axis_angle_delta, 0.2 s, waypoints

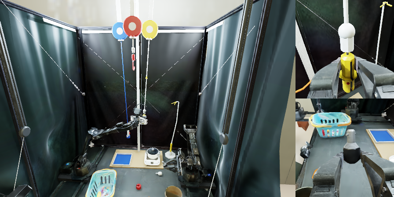R -130 -252 259, 6 99 -15, 99 -5 9, 29. L 162 -65 518, 91 -42 2, -42 -91 -3, 20. Camera -999 -168 1026, 96 6 -28, 6 -100 1

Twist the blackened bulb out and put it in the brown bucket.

right position: -3.0 -1.8 -0.6; rotation: -0.53 0.20 0.82 4.6; gripper: 0.0
left position: 0.0 0.0 0.0; gripper: 0.0
